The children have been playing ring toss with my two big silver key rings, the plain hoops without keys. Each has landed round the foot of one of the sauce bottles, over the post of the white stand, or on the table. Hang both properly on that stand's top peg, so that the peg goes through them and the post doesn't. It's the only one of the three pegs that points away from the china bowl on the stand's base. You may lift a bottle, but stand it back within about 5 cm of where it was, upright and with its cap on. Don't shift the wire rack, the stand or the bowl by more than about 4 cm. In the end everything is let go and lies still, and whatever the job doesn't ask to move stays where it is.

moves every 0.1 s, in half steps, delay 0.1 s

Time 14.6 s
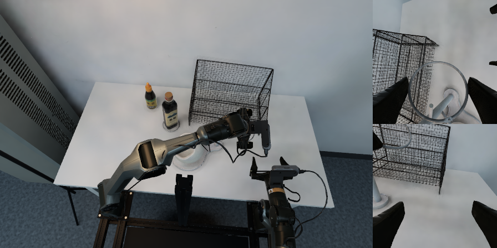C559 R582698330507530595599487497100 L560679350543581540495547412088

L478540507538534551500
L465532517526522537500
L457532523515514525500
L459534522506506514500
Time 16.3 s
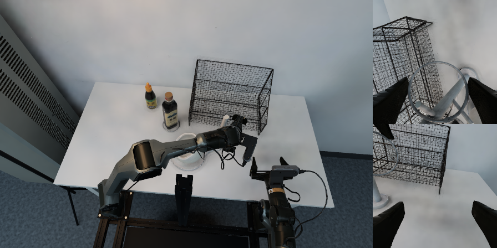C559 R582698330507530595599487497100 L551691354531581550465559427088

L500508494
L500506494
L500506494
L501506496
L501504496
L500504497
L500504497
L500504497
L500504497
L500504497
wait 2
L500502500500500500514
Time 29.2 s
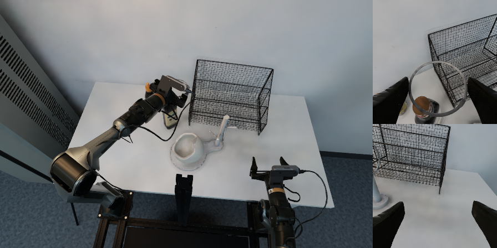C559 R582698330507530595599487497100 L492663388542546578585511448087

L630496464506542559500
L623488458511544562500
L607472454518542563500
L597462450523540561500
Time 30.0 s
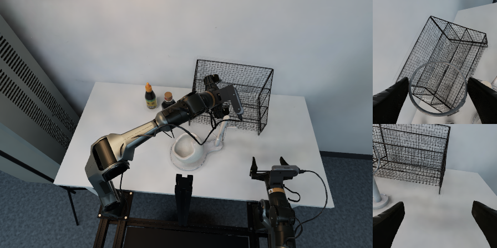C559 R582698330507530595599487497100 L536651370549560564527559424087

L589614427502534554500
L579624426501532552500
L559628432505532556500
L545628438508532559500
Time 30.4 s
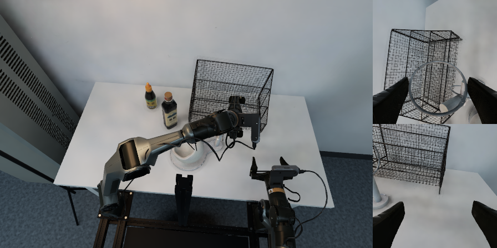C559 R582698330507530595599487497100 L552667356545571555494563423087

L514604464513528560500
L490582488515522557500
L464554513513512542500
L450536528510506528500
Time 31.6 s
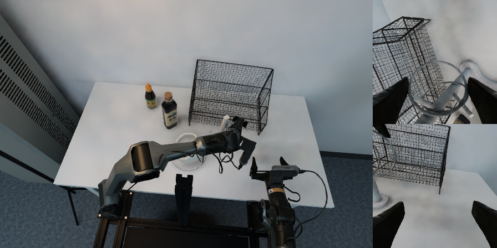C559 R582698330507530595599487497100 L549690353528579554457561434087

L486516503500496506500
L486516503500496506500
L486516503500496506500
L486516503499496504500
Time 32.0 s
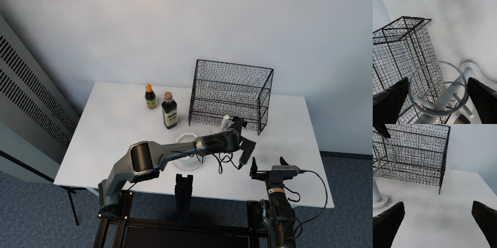C559 R582698330507530595599487497100 L549690353528579555457562434087

L490514502
L492510500
L496508499
L496506499
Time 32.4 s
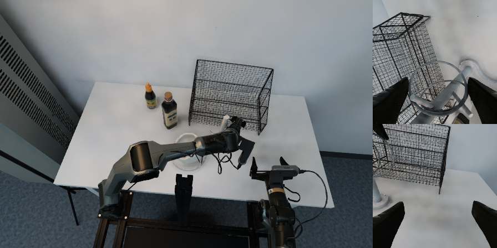C559 R582698330507530595599487497100 L548691353527579555457561434087

L499506499
L499506499
L499504499
L499504499
L499504499
L499504499
L499504499
hold
L499502499499500501514
L499502499499500501514
L503494494499500501508
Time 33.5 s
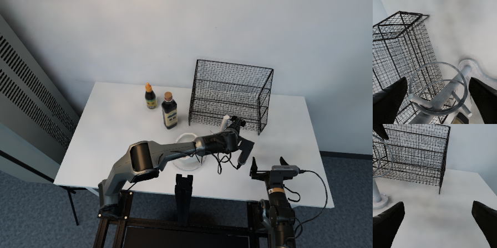C559 R582698330507530595599487497100 L547692353526579555457561433096

L508486488
L513470474
L518458462
L521450457
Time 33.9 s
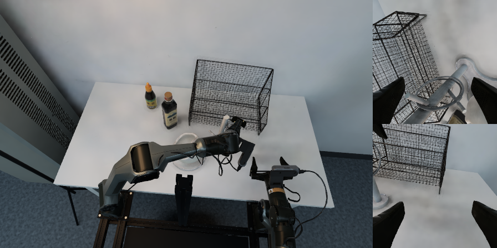C559 R582698330507530595599487497100 L547691351524580555456559432100

L521450457
L515458465
L513466474
L509478487
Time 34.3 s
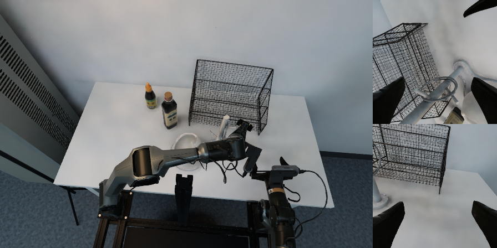C559 R582698330507530595599487497100 L550684344525580554456559433100

L507486495
L507490501
L507490501
L507490501
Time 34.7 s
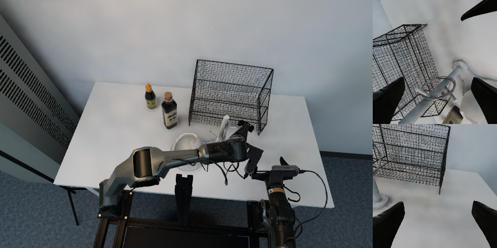C559 R582698330507530595599487497100 L550683342524580554456559433100

L507490501
L507492501
L504494501
hold
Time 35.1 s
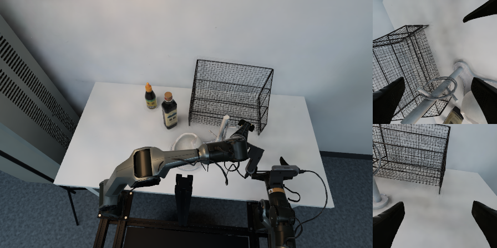C559 R582698330507530595599487497100 L551682342525580555457560433100

hold
hold
hold
hold
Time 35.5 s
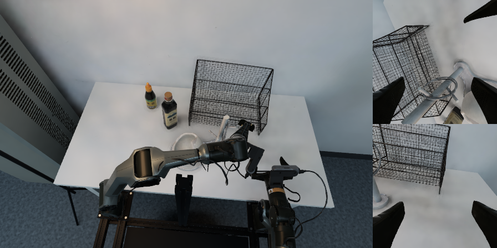C559 R582698330507530595599487497100 L551682342526580555457560433100

hold
hold
hold
hold
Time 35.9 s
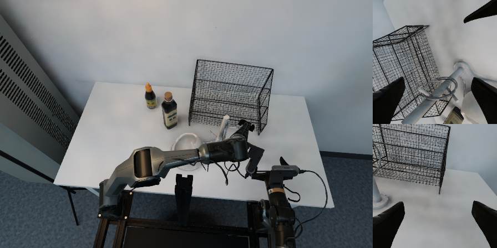C559 R582698330507530595599487497100 L551682342526580555457560433100

hold
hold
hold
hold
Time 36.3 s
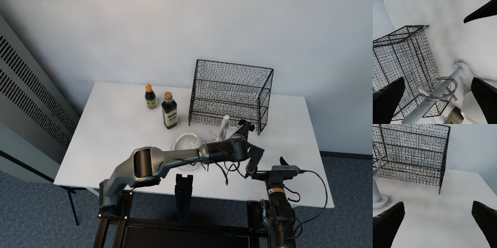C559 R582698330507530595599487497100 L551682342526580555457560433100

done
